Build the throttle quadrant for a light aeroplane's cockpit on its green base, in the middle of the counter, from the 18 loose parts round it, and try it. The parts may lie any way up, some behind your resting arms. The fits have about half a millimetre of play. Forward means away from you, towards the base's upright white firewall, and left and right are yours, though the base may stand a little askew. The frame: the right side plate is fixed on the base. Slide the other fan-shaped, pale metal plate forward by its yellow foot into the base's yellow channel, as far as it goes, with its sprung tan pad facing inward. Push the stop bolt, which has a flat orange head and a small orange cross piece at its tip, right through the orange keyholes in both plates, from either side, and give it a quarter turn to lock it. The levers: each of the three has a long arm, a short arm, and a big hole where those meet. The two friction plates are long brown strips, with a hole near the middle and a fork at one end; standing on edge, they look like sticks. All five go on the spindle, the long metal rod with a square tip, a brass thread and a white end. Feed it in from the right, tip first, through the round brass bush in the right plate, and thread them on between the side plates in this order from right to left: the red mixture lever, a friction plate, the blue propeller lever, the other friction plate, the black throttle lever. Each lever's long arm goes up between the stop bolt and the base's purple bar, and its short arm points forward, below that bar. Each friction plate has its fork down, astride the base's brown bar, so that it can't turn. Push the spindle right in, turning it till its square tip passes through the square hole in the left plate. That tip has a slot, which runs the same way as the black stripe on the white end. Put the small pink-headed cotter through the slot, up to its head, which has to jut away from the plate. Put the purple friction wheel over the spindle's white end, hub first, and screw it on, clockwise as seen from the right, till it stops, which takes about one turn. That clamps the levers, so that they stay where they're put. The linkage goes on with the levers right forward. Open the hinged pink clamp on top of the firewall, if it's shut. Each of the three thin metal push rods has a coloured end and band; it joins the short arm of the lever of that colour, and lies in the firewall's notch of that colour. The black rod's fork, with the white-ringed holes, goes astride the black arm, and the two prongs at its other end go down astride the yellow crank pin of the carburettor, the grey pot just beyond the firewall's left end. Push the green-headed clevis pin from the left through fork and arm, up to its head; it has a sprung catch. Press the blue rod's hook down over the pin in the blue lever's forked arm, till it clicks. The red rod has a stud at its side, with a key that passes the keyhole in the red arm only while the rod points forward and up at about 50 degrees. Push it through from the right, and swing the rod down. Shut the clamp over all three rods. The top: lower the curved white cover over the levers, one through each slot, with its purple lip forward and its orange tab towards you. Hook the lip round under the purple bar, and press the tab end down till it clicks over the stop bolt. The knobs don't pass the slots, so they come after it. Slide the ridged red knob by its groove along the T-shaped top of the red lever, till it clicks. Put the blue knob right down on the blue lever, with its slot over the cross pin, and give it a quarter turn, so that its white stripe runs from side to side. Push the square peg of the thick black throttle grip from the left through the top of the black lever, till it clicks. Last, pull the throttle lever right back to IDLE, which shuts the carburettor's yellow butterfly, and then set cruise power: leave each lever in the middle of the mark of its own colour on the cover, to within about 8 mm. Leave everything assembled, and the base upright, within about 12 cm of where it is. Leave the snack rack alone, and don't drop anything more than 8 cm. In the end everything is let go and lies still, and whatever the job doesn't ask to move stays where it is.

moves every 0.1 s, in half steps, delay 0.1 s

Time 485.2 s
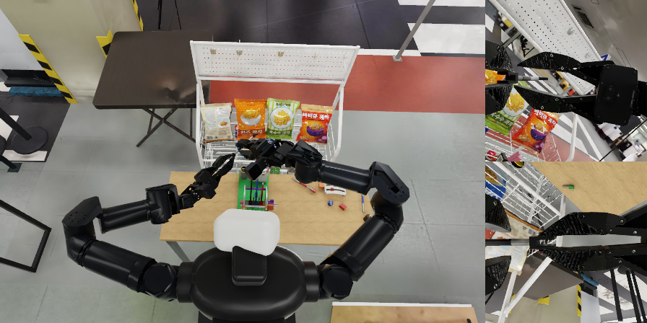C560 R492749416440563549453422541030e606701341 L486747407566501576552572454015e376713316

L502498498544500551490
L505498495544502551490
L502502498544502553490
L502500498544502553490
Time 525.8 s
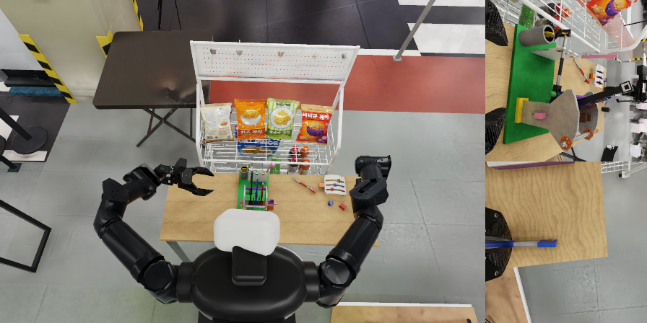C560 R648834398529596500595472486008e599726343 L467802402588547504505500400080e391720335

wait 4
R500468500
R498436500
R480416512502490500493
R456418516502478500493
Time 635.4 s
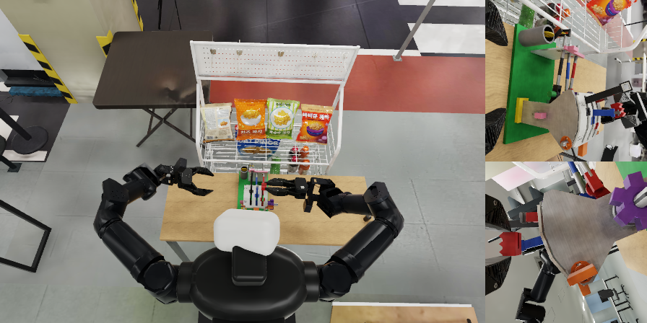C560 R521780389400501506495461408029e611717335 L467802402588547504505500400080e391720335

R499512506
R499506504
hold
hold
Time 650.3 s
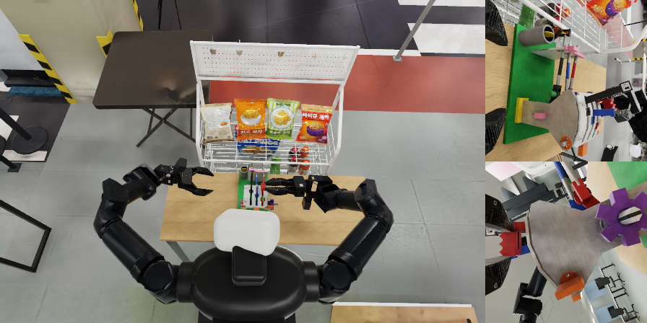C560 R521784391400500498502460409029e606721339 L467802402588547504505500400080e391720335

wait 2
R500500500
R500498498
R502496498500506498490
R504494499499512496490
R504494499500508498490
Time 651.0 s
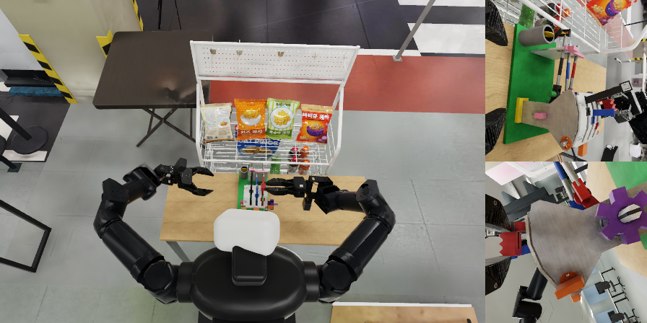C560 R521784391400501502498459409029e607720338 L467802402588547504505500400080e391720335

R500494498
R498498498
hold
hold
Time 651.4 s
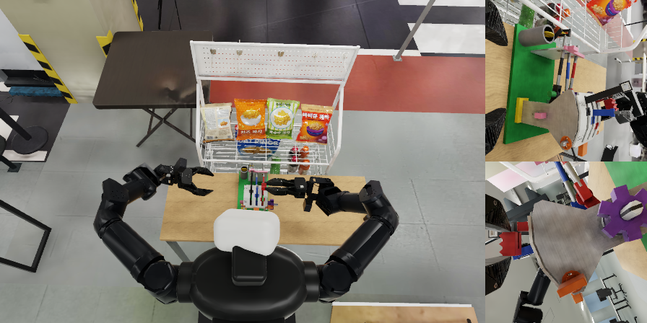C560 R522784391400502505495459409029e609719337 L467802402588547504505500400080e391720335

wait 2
R500500502
R499502508
R500504510
R501504514
R502506520
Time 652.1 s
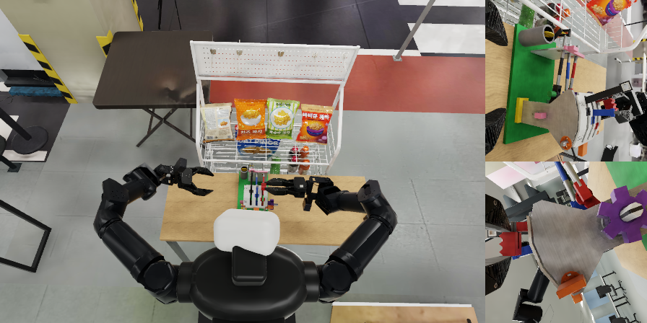C560 R521784391400501503497460409029e608720338 L467802402588547504505500400080e391720335

R504506522
R500500500500500500490
hold
hold
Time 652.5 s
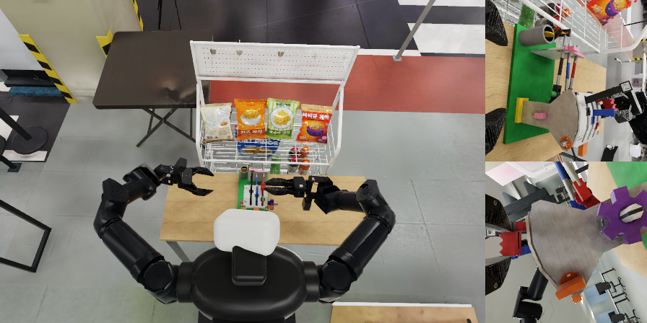C560 R521784391400501501499460409029e607720339 L467802402588547504505500400080e391720335

hold
hold
R500500498
R499498496
R502496498500502498490
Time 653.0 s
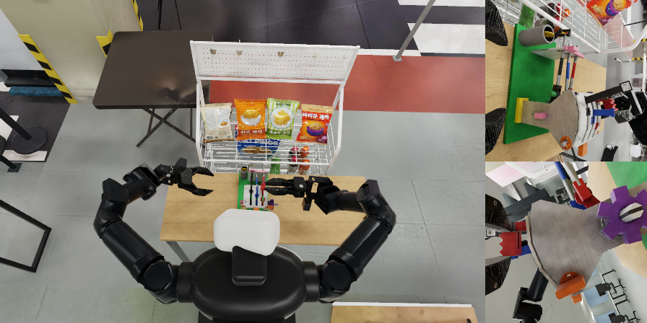C560 R521784391400501502498460409029e607720338 L467802402588547504505500400080e391720335

R504496497500504498490
R504496497
R501498496
hold
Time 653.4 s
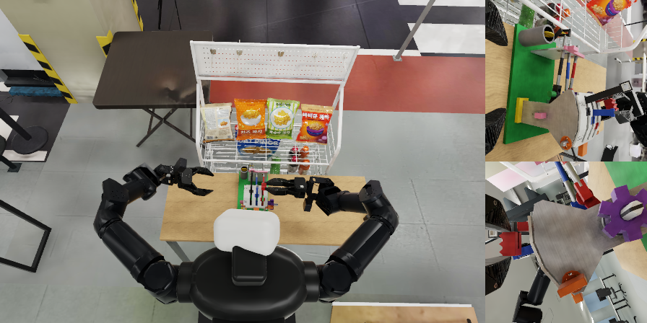C560 R522784391400502504495459409029e609719337 L467802402588547504505500400080e391720335

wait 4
R498502502
R499504508
R500504510
R501506514
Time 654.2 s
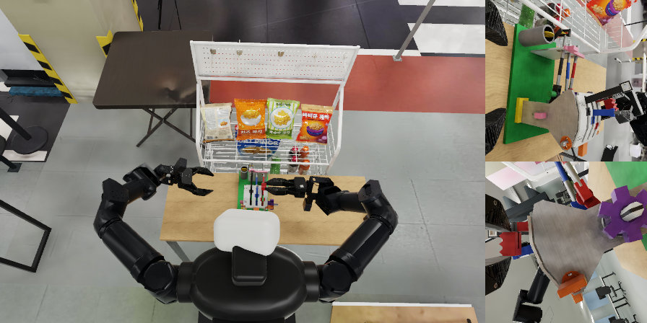C560 R521784391400502503497460409029e608719338 L467802402588547504505500400080e391720335

R501508518
R502508520
R500500500500500500490
hold
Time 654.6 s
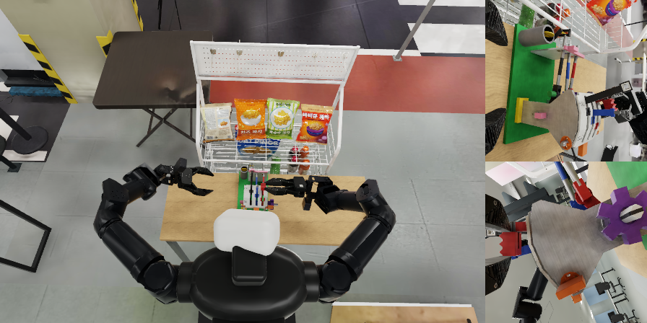C560 R521784391400501501499460408029e607720339 L467802402588547504505500400080e391720335

hold
hold
hold
R500500500
R499500496
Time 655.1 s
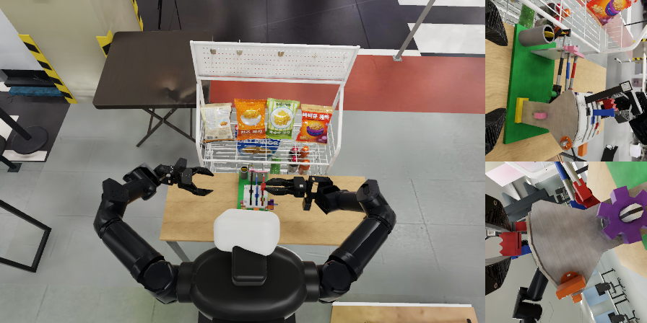C560 R521784391400501501498460409029e607720338 L467802402588547504505500400080e391720335

R502498498
R502496498500504498490
hold
hold
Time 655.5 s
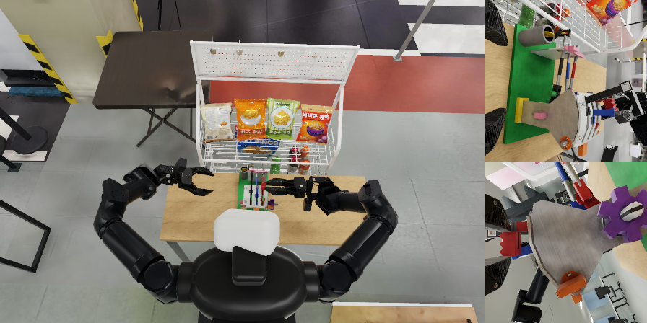C560 R521784391400502504496460409029e608719338 L467802402588547504505500400080e391720335

hold
hold
R501502504
R502504510
R500504510
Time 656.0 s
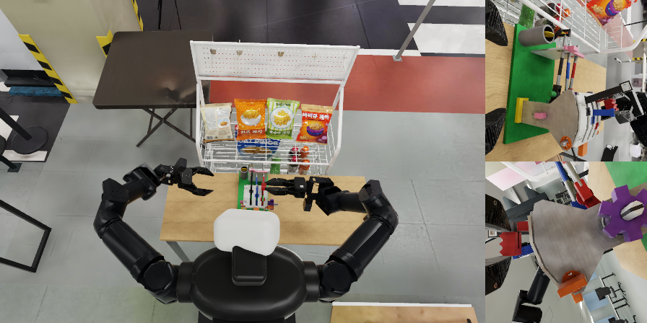C560 R521784391400502503496460409029e608719338 L467802402588547504505500400080e391720335

R501506514
R502506520
R504506520
R500500500500500500490
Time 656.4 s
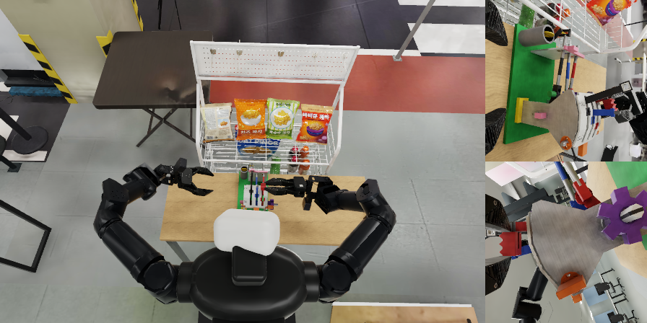C560 R521784391400501501499460408029e607720339 L467802402588547504505500400080e391720335

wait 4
R503500504
R503500506
R505500505
R503500506
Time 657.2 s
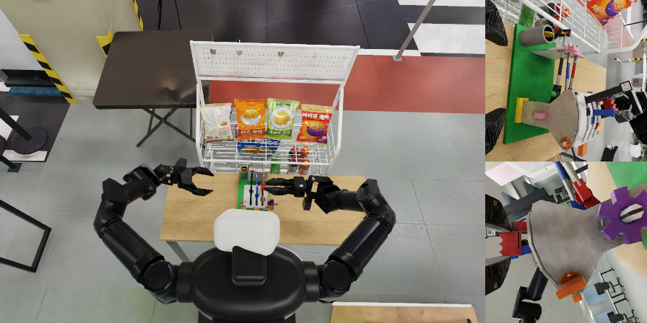C560 R521784391400501501499460409029e607720339 L467802402588547504505500400080e391720335

R501500506
R501500506
R501500506
R501500506
R501500506
R501500506
R501500506
R501500506
R501500506
R501500506
R502502512
R503504516
R503504518
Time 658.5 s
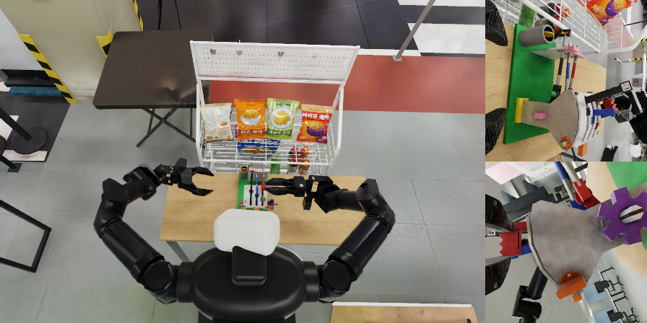C560 R521784391400501500500460409029e607720339 L467802402588547504505500400080e391720335

R504506524500506498490
R500500500500500500490
hold
hold
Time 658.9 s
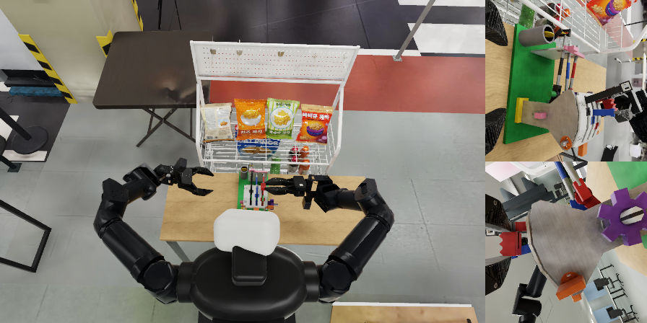C560 R521784391400501499501460409029e606720339 L467802402588547504505500400080e391720335

hold
R503500504
R505500507
R505500505
R503502506
R503502506
R501502506
R501502506
R501502504
R499502506
R499502506
R499500506
R499500506
R499498506
R501498506
R501498506
R503498508
R503498508
R503500506
R503500506
R501500506
R501500506
R501500506
R501500506
R501500506
R501500506
R501500506
R501500506
R501500506
R502502512
R503504518500504500490
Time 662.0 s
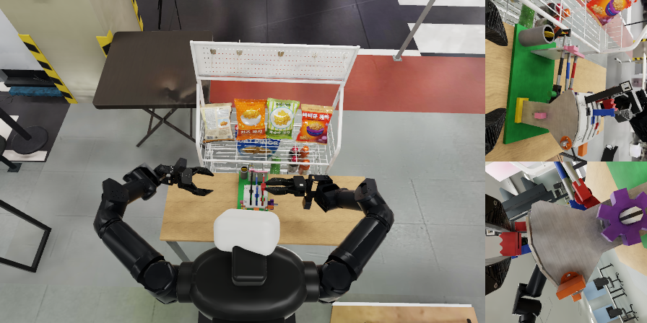C560 R521784391400501498502459409029e606720339 L467802402588547504505500400080e391720335

R504504520500506498490
R500500500500500500490
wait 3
R500500500
R499498496
R501498496500508498490
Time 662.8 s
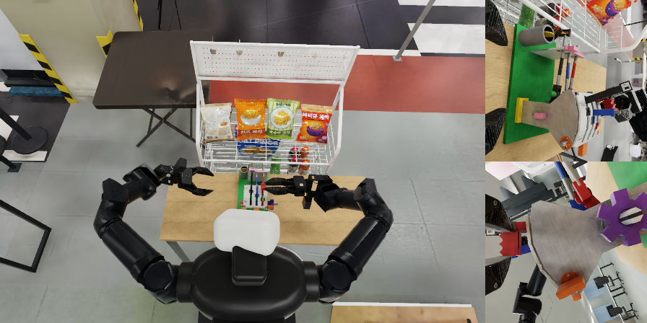C560 R521784391400500498502460409029e606721339 L467802402588547504505500400080e391720335

R502496498502514498490
R502496498500510500490
R500496498
R498496498
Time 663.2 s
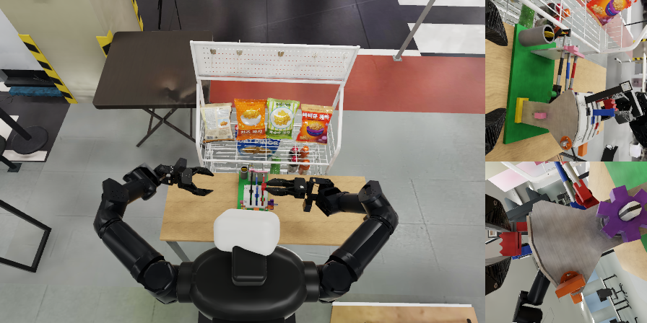C560 R521784391400501505495460409029e608719337 L467802402588547504505500400080e391720335

hold
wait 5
R500502502
R501506508
R499506508
